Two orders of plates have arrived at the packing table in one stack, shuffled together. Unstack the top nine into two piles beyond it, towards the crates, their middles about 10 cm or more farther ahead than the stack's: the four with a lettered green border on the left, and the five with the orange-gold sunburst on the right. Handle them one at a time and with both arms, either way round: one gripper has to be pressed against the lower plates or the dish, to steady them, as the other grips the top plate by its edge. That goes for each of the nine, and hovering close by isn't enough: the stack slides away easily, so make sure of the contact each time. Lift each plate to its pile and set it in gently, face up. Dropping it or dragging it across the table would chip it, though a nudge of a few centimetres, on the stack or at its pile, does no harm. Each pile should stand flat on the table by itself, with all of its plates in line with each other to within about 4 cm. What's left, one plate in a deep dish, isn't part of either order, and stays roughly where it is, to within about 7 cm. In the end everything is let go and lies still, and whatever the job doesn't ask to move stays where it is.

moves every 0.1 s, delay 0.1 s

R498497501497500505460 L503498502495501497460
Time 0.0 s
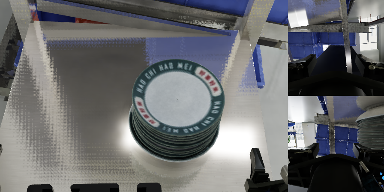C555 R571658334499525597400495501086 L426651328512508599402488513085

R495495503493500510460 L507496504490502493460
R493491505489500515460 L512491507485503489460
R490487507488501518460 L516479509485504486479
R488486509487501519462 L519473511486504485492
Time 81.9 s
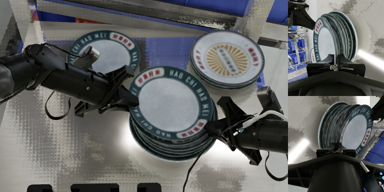C555 R540671352440565546449424541000 L496661360573567513434574488006

R501504498 L498504501498498500494
R501504498 L498504501497498500494
R501504498 L498504501498498500494
R501504498 L497504501498498500494
R501504498 L497504501498498500494
R501504498 L497504501498498500494
R501504498 L498504501498498500494
R501504498 L498504501497498500494
R501504498 L498504501
R501504498 L498504501
R501504498 L499503500
R501504498 L499504500
R501504498 L499504500
R501504498 L498504500
R501504498 L498504500
R501504498 L499504500
R501504498 L499504500
R501504498 L499504500
R501504498 L498504501
R501504498 L498504500
R501504498 L499503500
R501504498 L499503500
R501504498 L499503500
R501504498 L496494500498499499494
R501504498 L493484500498499497494
R501504498 L489475504499498496494
R501504498 L487467509501497495494
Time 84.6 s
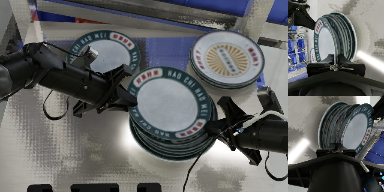C555 R540671352440565546449424541000 L494660359573567511434574484006

R501504498 L484465521503495494494
R501504498 L481466532505493493494
R501504498 L486472528505494494494
R501503498 L484479529505493495494
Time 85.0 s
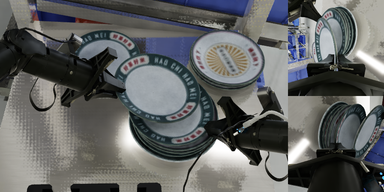C555 R540671352440565546450424541000 L487654367574565517438576480006

R501503498 L482485531504492496494
R501503498 L480487533503491496494
R500497498 L477488536504490496494
R500490499 L475488537504489497494
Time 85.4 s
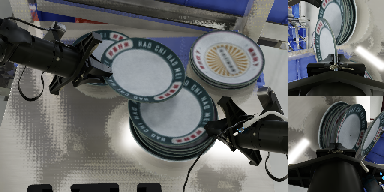C555 R540671352440565546450424542000 L479654375573565523441576474006

R499484499 L476488536504490497494
R500476500 L476492537504490497494
R499468501 L475496537505490498494
R498465503504500502500 L478496533505491498494
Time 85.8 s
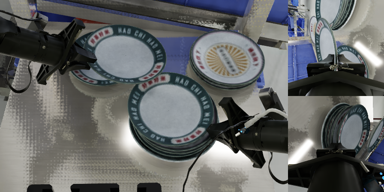C555 R542669350442569544448427545000 L471657385570565530444576467006

R503475500504500503500 L480502532505491498494
R509485497503500503500 L482507531506492498494
R509488498503500502500 L486505526507494499494
R506498499504499501500 L490511521507495499494
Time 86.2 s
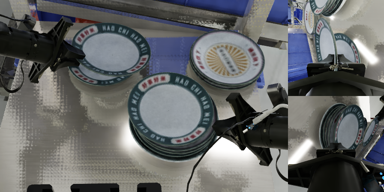C555 R545666349441568544450427545000 L464664392567566535447575461006

R503505500504499501500 L493514516507496499494
R501504502504499502500 L496510512506498499494
R499498505503500503500 L498509509506499499494
R499493507503501502500 L500505508506500499494
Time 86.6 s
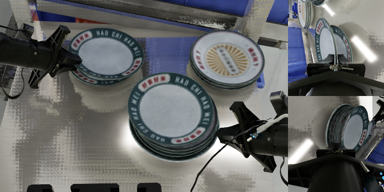C555 R546670347441568544448427544000 L462673394565566538448575460006

R498491506503501502500 L501503507506500499494
R498491506503501502500 L500504505505500500494
R498491506503501502500 L500506503504500500494
R498491506503501502500 L499507502504501501494
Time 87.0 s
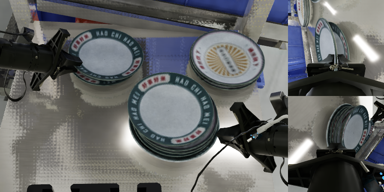C555 R546670347441568544448427543000 L462675396566563540450577461006

R498491506502501502500 L499507502504501501494
R498491506502501502500 L499508501503501502494
R498491506502501502500 L499510500502501502494
R498491506502501502500 L499511500
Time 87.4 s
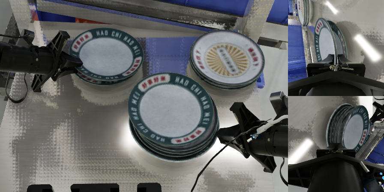C555 R546670347441568544448427543000 L462676396567562541451578462006

R498491506502501502500 L499511499502501502494
R498491506502501502500 L498509499502501502494
R498491506502501502500 L498507498501501503494
R498491506502501502500 L499507498501501503494
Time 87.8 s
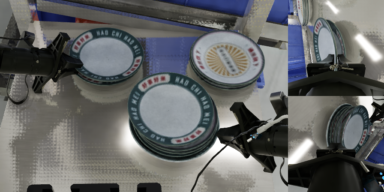C555 R546670347441568544448427544000 L462677397567561542452579463006

R498492505502501502500 L499506498501501503494
R499494503 L498506498501502503494
R499495502 L499506498501501503494
R498496502 L499506498501501503494
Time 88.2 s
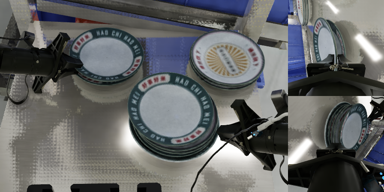C555 R546669348441567545449426544000 L462677397567561542451579463006

R498496501 L498507498501501503494
R498496501 L498506498501501503494
R499496501 L499506498501502503494
R499496501 L499506498501501503494
R498496501 L499506498
R498496501 L499506498501502503494
R498496501 L499506498501502503494
R499496501 L499506498
R499496501 L499506498
R498496501 L499506498501501503494
R498496501 L499506498
R498496501 L499506498
R498496501 L499505498
R498496501 L499505498
